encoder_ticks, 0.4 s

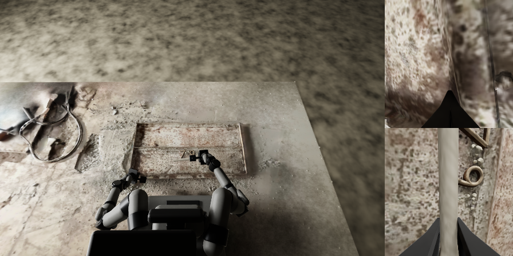R joints -2 32 -26 -101 -48 11 -56, 483 -103 89, 30 32 -90, 93 12 35, 18. L joints 13 53 -9 -86 -50 -22 -20, 380 349 15, 52 -25 -81, -80 17 -57, 0. Camera -84 -49 1464, 51 0 -86, 2 -100 1
2020,2412,1757,894,1505,2178,1406,18,2193,2648,1951,1066,1480,1800,1822,0

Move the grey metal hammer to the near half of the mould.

2024,2499,1884,983,1593,2046,1439,0,2193,2648,1946,1069,1477,1793,1819,0
